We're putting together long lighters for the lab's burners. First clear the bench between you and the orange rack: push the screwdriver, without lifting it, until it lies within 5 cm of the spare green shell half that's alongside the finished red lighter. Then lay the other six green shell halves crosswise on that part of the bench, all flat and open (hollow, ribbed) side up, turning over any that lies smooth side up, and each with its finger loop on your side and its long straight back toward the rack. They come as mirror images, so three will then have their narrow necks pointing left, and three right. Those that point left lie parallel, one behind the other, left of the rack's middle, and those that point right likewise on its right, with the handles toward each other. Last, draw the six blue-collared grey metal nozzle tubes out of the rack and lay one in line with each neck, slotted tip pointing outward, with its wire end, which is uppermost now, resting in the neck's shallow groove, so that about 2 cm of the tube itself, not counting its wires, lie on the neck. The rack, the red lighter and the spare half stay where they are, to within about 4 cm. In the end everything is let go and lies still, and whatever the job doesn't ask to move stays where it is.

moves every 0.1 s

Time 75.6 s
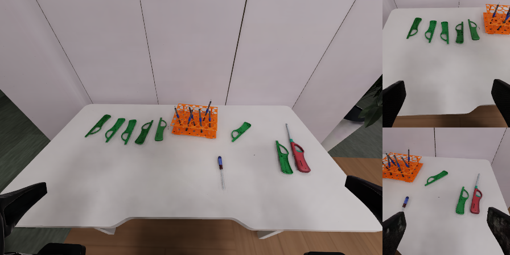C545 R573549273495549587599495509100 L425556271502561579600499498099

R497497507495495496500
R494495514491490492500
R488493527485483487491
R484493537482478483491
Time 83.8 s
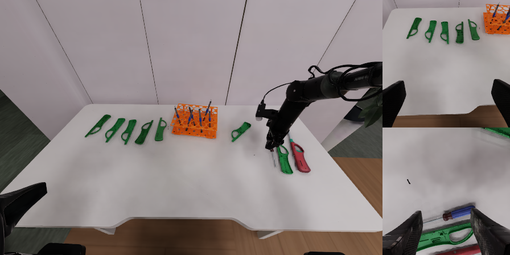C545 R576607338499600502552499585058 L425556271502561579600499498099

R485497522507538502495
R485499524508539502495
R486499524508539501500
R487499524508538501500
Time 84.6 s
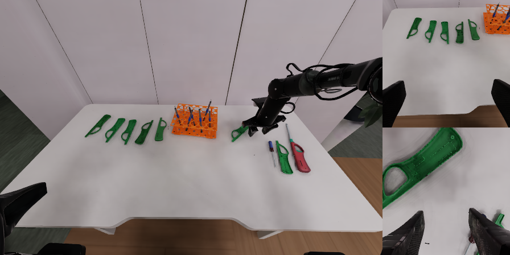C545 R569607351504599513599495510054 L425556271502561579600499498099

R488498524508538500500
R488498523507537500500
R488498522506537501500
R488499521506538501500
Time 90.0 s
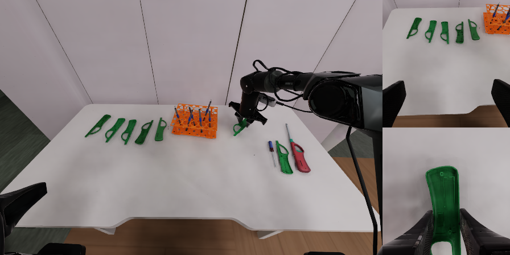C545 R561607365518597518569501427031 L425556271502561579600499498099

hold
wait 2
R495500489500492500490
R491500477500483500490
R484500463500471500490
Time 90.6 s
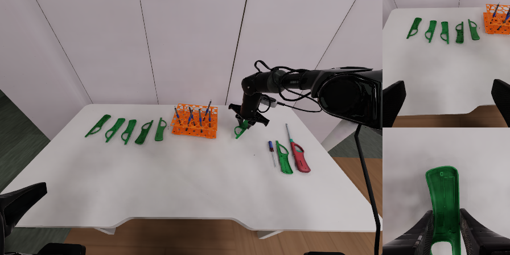C545 R560606359516597518576499435031 L425556271502561579600499498099

R478500456501463500490
R476500452501459500490
R475499451502459501490
R475500452502458501490
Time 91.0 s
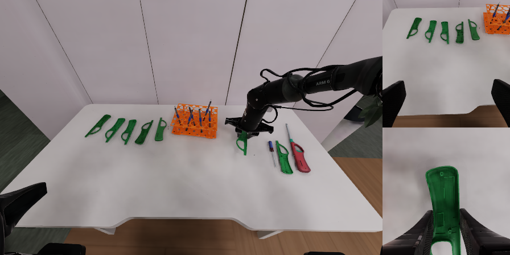C545 R553605343506597523597500475031 L425556271502561579600499498099

R475500452501458501490
R475501454501458500490
R476501456501458500490
R476502458501459501490
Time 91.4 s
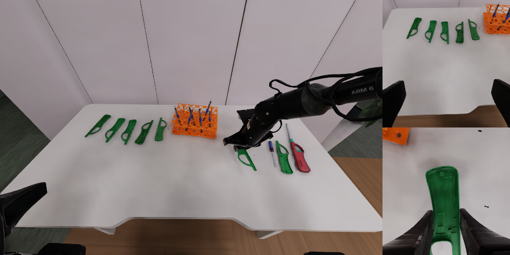C545 R545604327495597523597500523031 L425556271502561579600499498099

R476503459501459501490
R476503461501459501490
R476504463501458501490
R477505466501458500490
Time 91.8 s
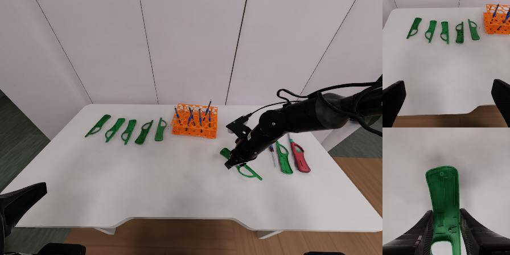C545 R536605314483597517576502566031 L425556271502561579600499498099

R478505468501459500490
R478505469501459500490
R479506469501459500490
R480508468500460500490
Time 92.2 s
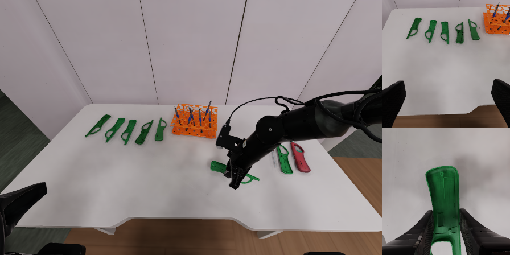C545 R528605304476597509537500593031 L425556271502561579600499498099

R481511468499461499490
R487520474498471499490
R493530480498480499490
R498533488498490499490
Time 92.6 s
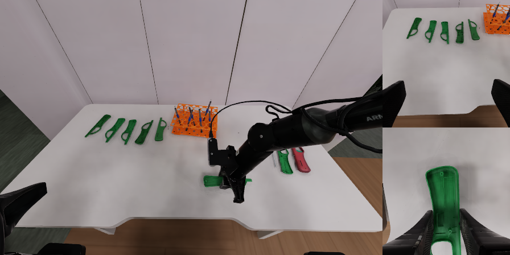C545 R523610297474597501505501600031 L425556271502561579600499498099

R500531493499496499490
R502521497
R503513497
R503508497
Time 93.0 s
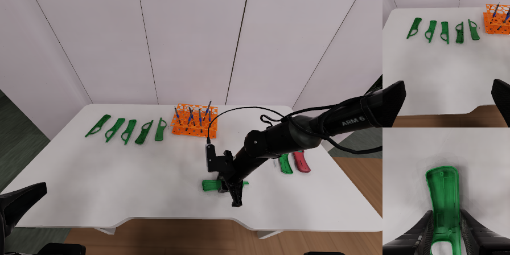C545 R522614297474597500502500600031 L425556271502561579600499498099

R504508496
R504508496
R504508496
R503506497
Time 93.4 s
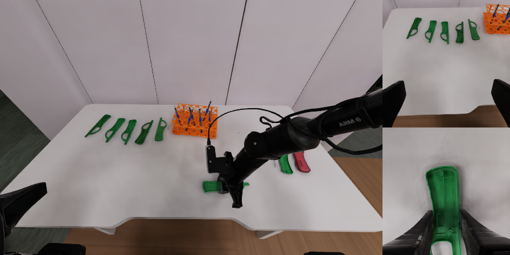C545 R523616296475597500503501600031 L425556271502561579600499498099

R502503498
R501501499500500500515
R500501500500500500515
R500500500500500500509
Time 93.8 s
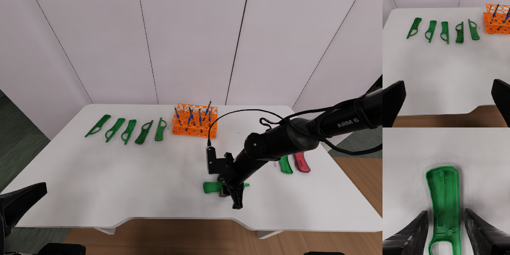C545 R523616296475597500503501600044 L425556271502561579600499498099

hold
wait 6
R500488500 L500489507497500500500
R500476500 L500479514493500500500
R508468508500506499500 L499466533489500500489
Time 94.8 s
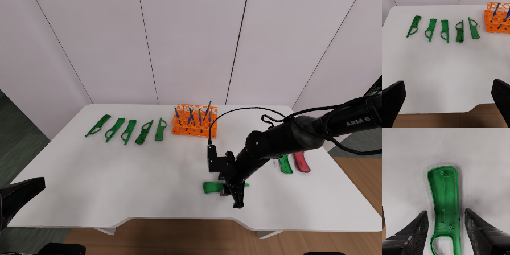C545 R524614296475597500504501600044 L425554272502564577600499498099

R516465515499512498500 L499459548486500500489
R532471527499523497500 L499463563486500500488
R545477537498531496500 L499471570486500500493
R552480542498536495500 L500485575486500500491
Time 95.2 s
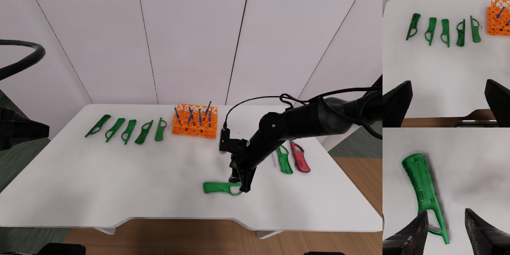C545 R534605304479598503530503595044 L424542293502578562600499499082

R554481544498537494500 L500494577487500500494
R552481541498536494500 L501506577488500500492
R550482539499534495500 L502514576488500500494
R540486530499527496500 L502524573489500500492
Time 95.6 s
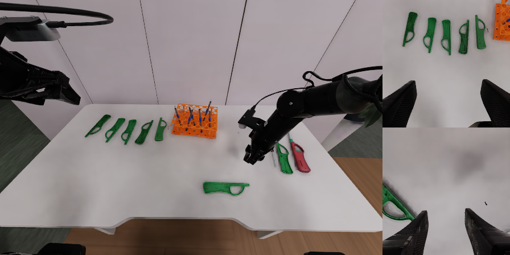C545 R550599318487599508565502576044 L424545318501588548600499500072

R531491522498520497500 L503530571489500500494
R518496512498511498500 L503537567490500500493
R510499505499505498500 L503543564490500500495
R505499502 L503549559490500500493
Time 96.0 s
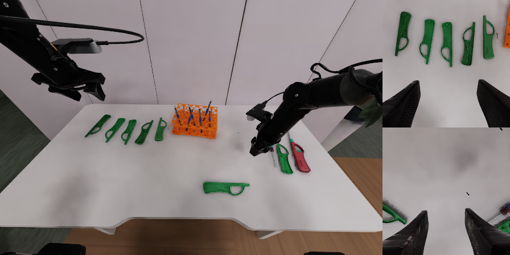C545 R556598322490599508574502567044 L424556337501593537600499500065

R503499502 L504553555491500500495
R502499501 L504558549491500500493
R502499502 L505561546492500500495
R502500501 L504565540492500500494
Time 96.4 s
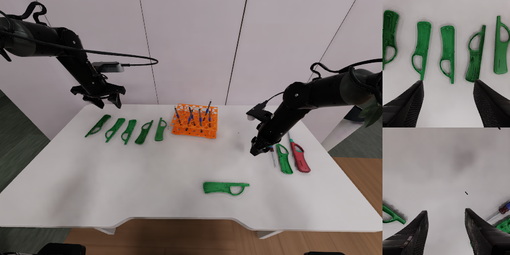C545 R556598322491599508575501566044 L425575353500597525600499501057

L505567536492500501500
L504562529493501501495
L505557523494501500500
L504545517495501500500
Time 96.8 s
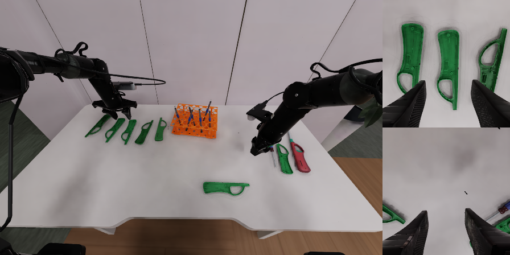C545 R557598322491599508575501566044 L425599363500599514600500501051

L504536513497501500500
L504521508
L504509505
L504502504
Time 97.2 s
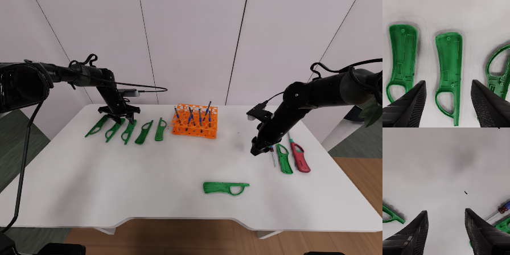C545 R557598322491599508575501566044 L425606365499599511600501501051

L504500504
L504501504
L504501504
L503501503
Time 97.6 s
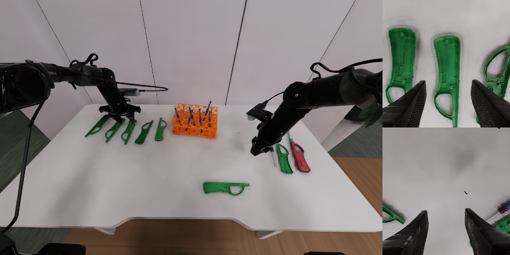C545 R557598322491599508575501566044 L426606366500599512600500500051

L501501501
hold
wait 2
L500512500
L500524500
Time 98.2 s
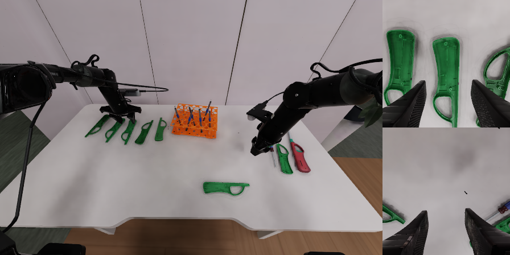C545 R557598322491599508575501566044 L426608366500599513600500500051

L500528499
L500527496
L500519495
L500513496
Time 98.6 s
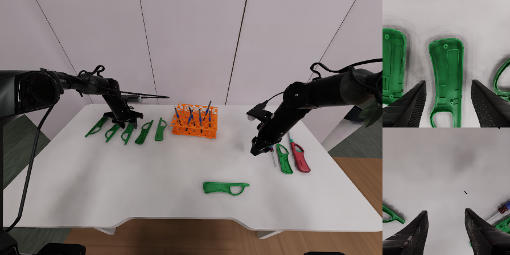C545 R557598322491599508575501566044 L426615366500599513600500500051

L500507497
L500505497
L500504496
L500503496
L500503496
L500503496
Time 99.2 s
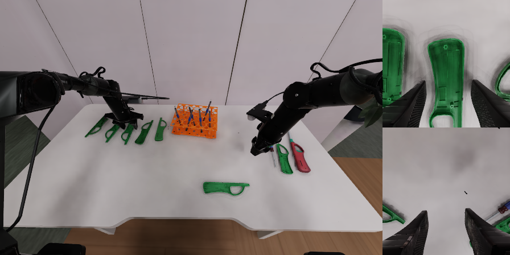C545 R557598322491599508575501566044 L426616366500599513600500500051

L500502497
L501501498
L500501498499500500472
L500500499499500500472
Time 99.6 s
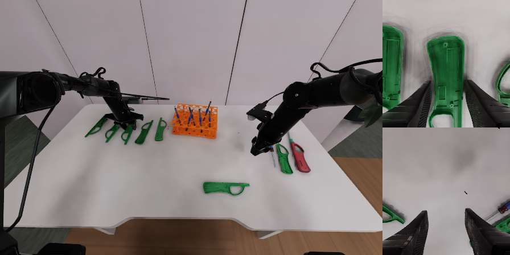C545 R557598322491599508575501566044 L426617366500599513600500500038

L500500499499500500485
L500500499499500500492
L500500499499500500492
L500500499499500500492
L500490500
L500481500
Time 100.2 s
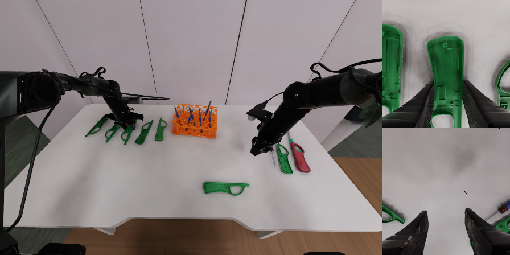C545 R557598322491599508575501566044 L426616365500599511600500500031

L500473501
L500466503
L500472505
L500482504
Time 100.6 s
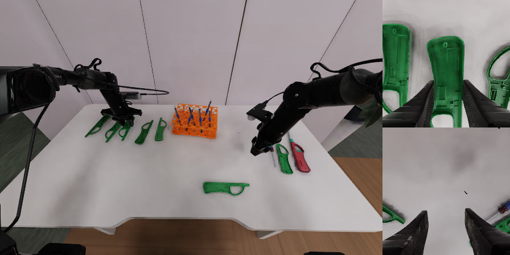C545 R557598322491599508575501566044 L426609365499599510600501500031

L500490503
L500493503
L500493503
L500493503
L500493503
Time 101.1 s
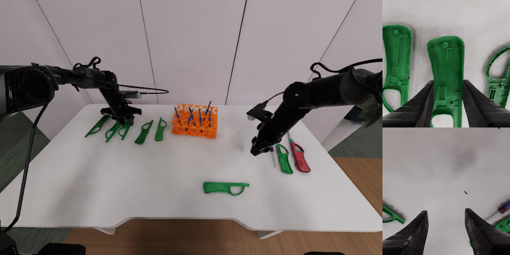C545 R557598322491599508575501566044 L426609365500599511600501500031

L500495503
L500497502
hold
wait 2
L512498493500495500490
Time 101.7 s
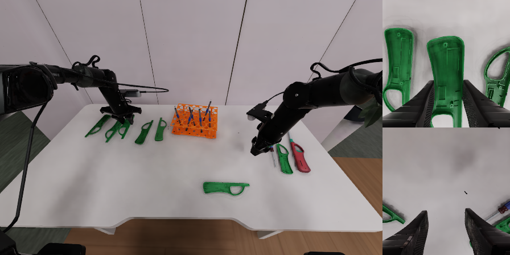C545 R557598322491599508575501566044 L427607366500599512600500500031

L524497486500490500490
L544495475500482499490
L558495468500476499490
L566495463500473499490
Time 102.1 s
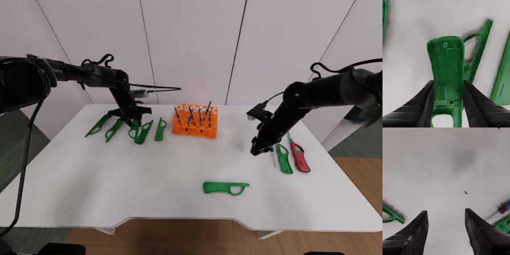C545 R557598322491599508575501566044 L441604357497599511598501519031

L567496462500471499490
L566498461500470499490
L565501461500470500490
L564504459499470500490
